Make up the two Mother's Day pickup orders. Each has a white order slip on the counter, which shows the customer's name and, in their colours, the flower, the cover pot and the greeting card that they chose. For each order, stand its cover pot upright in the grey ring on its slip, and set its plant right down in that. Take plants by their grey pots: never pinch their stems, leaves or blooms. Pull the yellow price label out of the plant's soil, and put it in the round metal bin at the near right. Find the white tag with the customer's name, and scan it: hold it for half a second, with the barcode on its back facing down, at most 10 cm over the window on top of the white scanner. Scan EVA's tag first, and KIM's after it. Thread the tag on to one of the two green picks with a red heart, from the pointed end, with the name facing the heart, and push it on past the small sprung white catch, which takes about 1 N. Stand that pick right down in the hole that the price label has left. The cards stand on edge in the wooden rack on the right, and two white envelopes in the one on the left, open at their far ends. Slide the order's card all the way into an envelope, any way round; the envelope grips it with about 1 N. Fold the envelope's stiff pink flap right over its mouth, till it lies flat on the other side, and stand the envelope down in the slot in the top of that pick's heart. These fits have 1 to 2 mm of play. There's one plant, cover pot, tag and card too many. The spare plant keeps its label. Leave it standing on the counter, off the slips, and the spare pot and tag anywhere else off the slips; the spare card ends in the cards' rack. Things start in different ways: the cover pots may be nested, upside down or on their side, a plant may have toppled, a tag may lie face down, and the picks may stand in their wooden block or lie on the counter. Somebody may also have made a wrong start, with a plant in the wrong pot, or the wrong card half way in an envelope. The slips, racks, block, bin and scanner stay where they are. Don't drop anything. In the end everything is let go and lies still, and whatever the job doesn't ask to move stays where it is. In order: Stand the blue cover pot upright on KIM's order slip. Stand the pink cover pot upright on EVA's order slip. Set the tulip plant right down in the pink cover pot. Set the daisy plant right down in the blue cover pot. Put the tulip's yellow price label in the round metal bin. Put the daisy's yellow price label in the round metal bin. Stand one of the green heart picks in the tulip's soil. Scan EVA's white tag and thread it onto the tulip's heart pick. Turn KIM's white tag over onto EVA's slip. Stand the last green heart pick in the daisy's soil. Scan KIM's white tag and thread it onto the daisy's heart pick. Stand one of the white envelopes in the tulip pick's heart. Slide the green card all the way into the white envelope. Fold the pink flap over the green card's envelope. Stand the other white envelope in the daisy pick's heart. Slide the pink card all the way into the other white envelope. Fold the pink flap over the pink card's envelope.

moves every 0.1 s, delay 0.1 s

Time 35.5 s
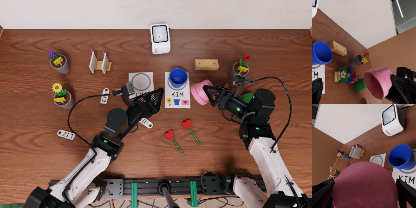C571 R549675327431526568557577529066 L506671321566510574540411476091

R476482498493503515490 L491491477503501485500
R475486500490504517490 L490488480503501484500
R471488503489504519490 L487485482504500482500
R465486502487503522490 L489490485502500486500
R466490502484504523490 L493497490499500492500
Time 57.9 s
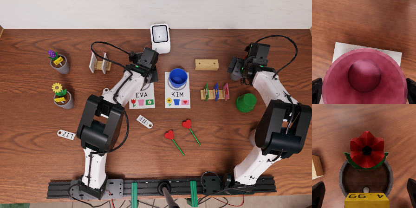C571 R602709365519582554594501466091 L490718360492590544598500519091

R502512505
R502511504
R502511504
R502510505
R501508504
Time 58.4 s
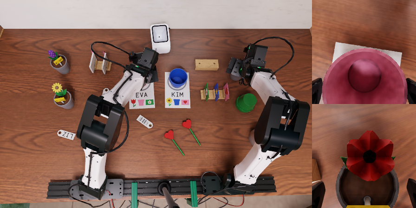C571 R603713366519582555594501466091 L490718360492590544598500519091

R501506503
R502502503
R502501502
R501502502
R501502502
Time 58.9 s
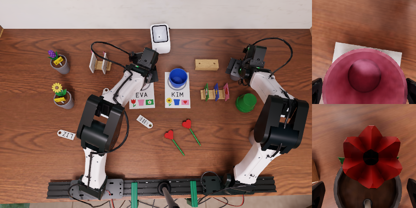C571 R603714367519582554594501466091 L490718360492590544598500519091

R501502501
R501502500
hold
hold
hold
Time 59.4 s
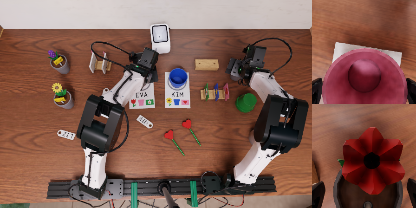C571 R603715367519581555594501466091 L490718360492590544598500519091

R500500500500500500460
R500500500500500500460
R500500500500500500460
R499500500500499500460
R499500500500499500460
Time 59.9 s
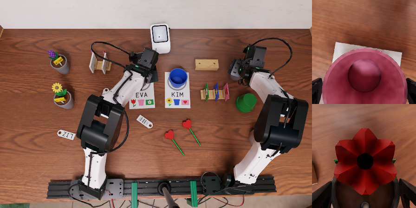C571 R603715367520581555594500466072 L490718360492590544598500519091

R495482501503498500490 L498483501503500499500
R491465501506497500490 L495466503506499497500
R487442503509495500490 L496454502508499497500
R483419504512493499490 L497448501509500496500
R485421510514493499490 L497463501506500497500
R488431516515495499490 L497481501503500498500
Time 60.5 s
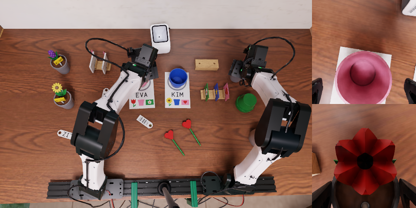C571 R602710364519583553595500468072 L490707360495587549598496519091

R479441515513494499490 L496478501503500499500
R468446510510493500490 L496465501505501498500
R459440509510491500490 L496449503508502497500
R467438510512493500490 L498449506509502496500
R467437511513494500490 L487459501507503497500
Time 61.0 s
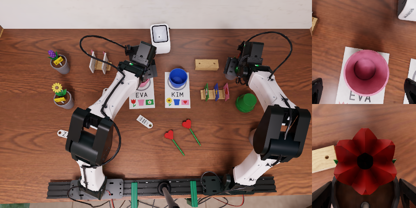C571 R592704364514583555597500476072 L489699358495586551598495518091

R463439510513494501490 L475474492504503499500
R455441509512493501490 L465483485501504501500
R466443510512496501490 L474490487500504501500
R468443509512497501490 L475494488500505500500
R467443508512498501490 L471497485500505500500
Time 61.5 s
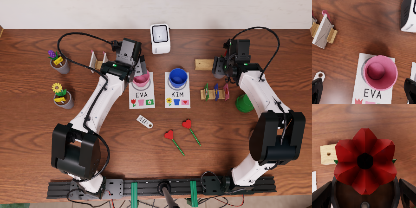C571 R578700363507583556599500486072 L479689356495583556598494518091

R459442507512497502490 L464496483501505500500
R467444509513498502490 L475493489502505500500
R468449509512498502490 L477493489502506500500
R466454508510499502490 L474496488502506500500
R459457507508497502490 L466498485502505500500
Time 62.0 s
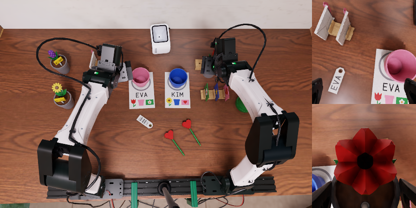C571 R564697362503583555600500494072 L465688350495583555599496515091

R467459508509498502490 L476496490502505500500
R468461509509499503490 L478496489502506500500
R466464507508499502490 L475498488502507500500
R457463507507498502490 L466499484502506500500
R466467508507499503490 L478498490502506500500
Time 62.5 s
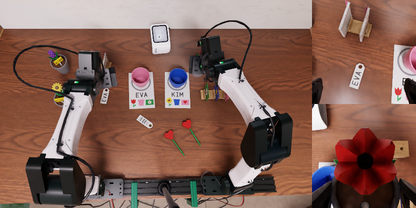C571 R550692361499583556600500501072 L450688344494583555599497514091

R467469507507499503490 L480498490502507500500
R466470506506499503490 L476499488502507500500
R457468506506498503490 L467500485502506500500
R465468506507498503490 L479498490503506500500
R466469506507499503490 L481499490503507500500
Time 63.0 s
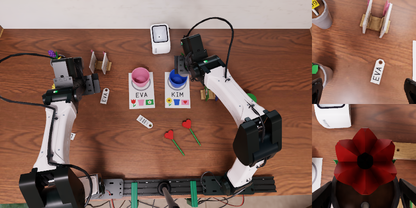C571 R535690360495583556600500508072 L437688338494583556599499513091

R465469505506499503490 L477501488502508500500
R457468505506498503490 L468501485502507500500
R465469505506498504490 L480500490502507500500
R466469505506498504490 L483505490501508499500
R465470504506498504490 L480510488500508499500
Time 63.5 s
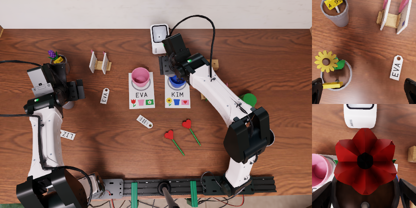C571 R522689360492583555599500515072 L424688334493582557599500511091

R457469504506497504490 L471515485499507499500
R463471502506498504490 L480514489499508498500
R463471502506497504490 L485520494500509498500
R462472502505497504490 L486528496500509498500
R456471502505495505490 L482533496501508498500
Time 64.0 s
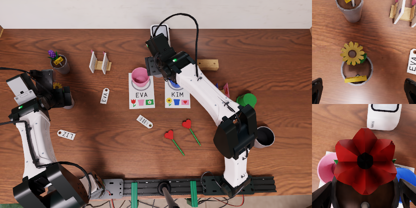C571 R507688359488584553598500522072 L412691329494582557600502507091

R464472502505497505490 L488527497501507498500
R463478502505494505490 L498524502500506498500
R463483503506492504490 L505522507501505498500
R460487503506490504490 L507524508500504497500
R468484501505492504490 L508521504499503496500
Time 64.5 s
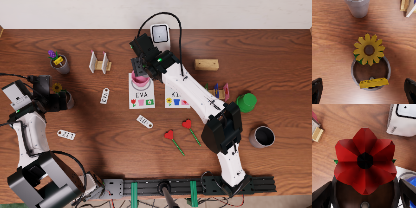C571 R494689359484584552595500530072 L406699328495582558600504504091

R479485502505495504490 L508514503499503496500
R489485504505498505490 L508509503500503497500
R494488505505499505490 L507507503501503497500
R497495502503499503490 L507507503501503497500
R500496499 L507508503500503497500
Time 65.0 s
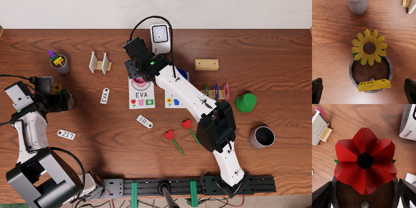C571 R489694359480583552594500535072 L406702329495582557600503504091

R499491501502500503490 L507507502500502497500
R499489501503500503490 L505504501
R498488502503500503490 L503501501
R499489502502500503490
R499487502503500503490
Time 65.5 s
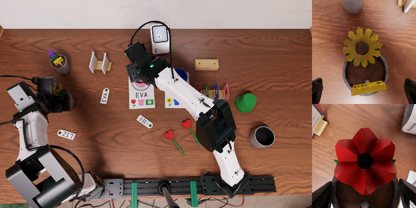C571 R490698358481584551594499535072 L408704329499582557600500502091

R498486502503500503490
R497485501503500503490
R497482502503500504490
R497482503503500504490
R497481503503500504490
R496481502503500504490
R496481502503500503490
R497482503503500503490
R497482503503500503490
R497482503503500503490
R497482503503500503490
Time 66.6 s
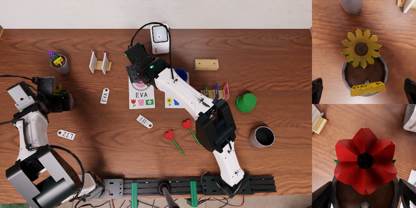C571 R489700358481584551594500535072 L408704329499582557600500502091

R498484502503500503490
R499488501
R500491500
R500495500
hold
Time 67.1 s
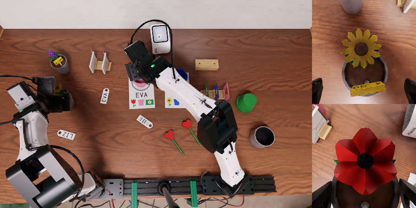C571 R489695359479582553593501536072 L408704329499582557600500502091

R501502500
R501503500
R501503500
R501503499
R501503499
R501503499
R501503499
R501503499
R501503499
R501516499499501498490
R502528499498501498490
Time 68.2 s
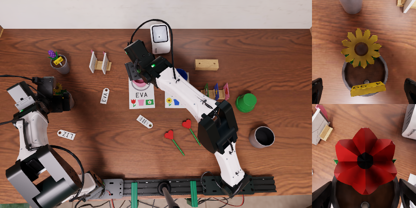C571 R488695359478582553593502536072 L408704329499582557600500502091

R503528498497501497490
R503533496496501497490
R502534498496501497490
R503538496495501496490
R503537496495501496490
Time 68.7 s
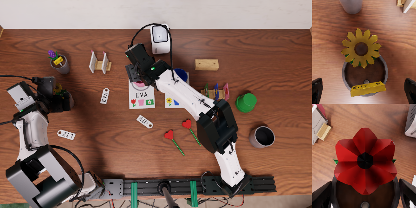C571 R488699359478581554593502536072 L408704329499582557600500502091

R502538497496501497490
R502539497496501497490
R503539496496501497490
R503538496496501497490
R503537496495501497490
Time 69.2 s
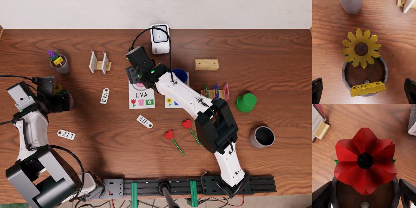C571 R488703359477580555593503536072 L408704329499582557600500502091

R503536496496501497490
R502534496496500497490
R503533495495500496490
R503530495495501496490
R503528496495501496490
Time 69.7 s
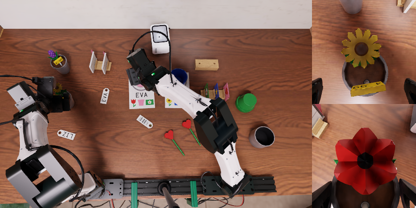C571 R488706359476580556593503536072 L408704329499582557600500502091

R503528496495501496490
R503528496495501496490
R503527496495501497490
R502521497496500497490
R502511498
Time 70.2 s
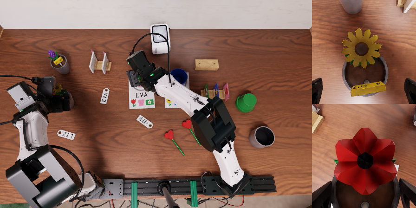C571 R489711359478582553594502535072 L408704329499582557600500502091

R501503499
hold
hold
R500499499500500500521
R500499500500500500521
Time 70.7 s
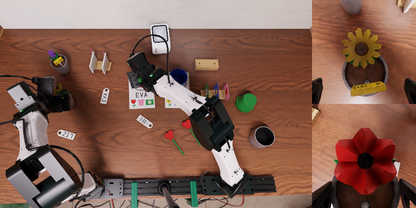C571 R489713358479583552594501535073 L408704329499582557600500502091

R500499500500500500518
hold
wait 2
R498474502504500503500
R496449505508500506500
R498439502506500505500
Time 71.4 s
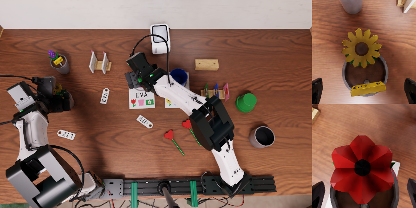C571 R489713358479583552594501535091 L408704329499582557600500502091

R499431499504500504500
R499443497502501502469
R500459494500501502469
R501474493499501501485
R501479493499501501500
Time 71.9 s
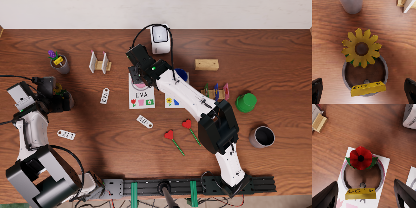C571 R491700356481584550594501535061 L408704329499582557600500502091

R499478495500500502500
R497477495501500502500
R497478494500500502500
R497478494500500502500
R495479496502500503500
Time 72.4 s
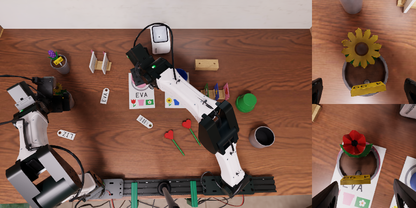C571 R494699353486588544594499533060 L408704329499582557600500502091

R493480498503500504500
R493481499503499504500
R493481499503499503500
R493481499503499503500
R493481499503499503500
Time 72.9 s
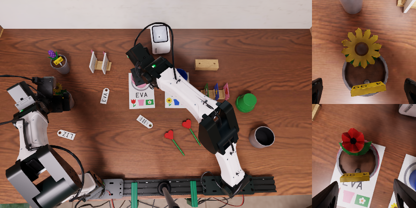C571 R494699352486589544595499533060 L408704329499582557600500502091

R494483499503499503500
R496486499502499503500
R498491499
R498497500
hold
